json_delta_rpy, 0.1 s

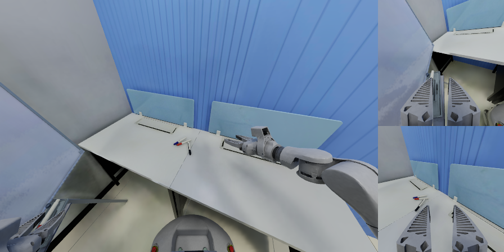R 520 -231 230, 82 34 -46, 38 -92 0, 75. L 193 546 145, 72 35 -60, 23 -93 -27, 50. Base. Camera 54 23 664, 81 -1 -59, -1 -100 0

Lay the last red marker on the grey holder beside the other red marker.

{"right": {"grip": 0.63}, "left": {"position": {"x": 19.5, "y": -17.6, "z": -15.6}, "rotation": {"roll": -3.2, "pitch": -1.8, "yaw": -0.9}, "grip": 0.42}}
